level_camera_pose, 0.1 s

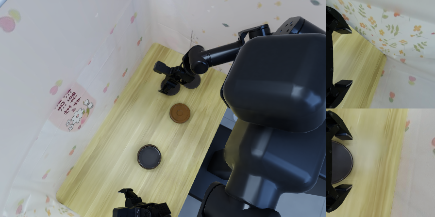R -6 1070 463, -49 86 14, 29 0 96, 103. L -186 923 -146, -77 64 -1, -1 0 100, 107. Camera 1087, 0 96 28, 100 0 0
R498767366451586514529500596103 L453731214423564499499500600107

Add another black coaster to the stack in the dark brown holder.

R498771367451586515529500596104
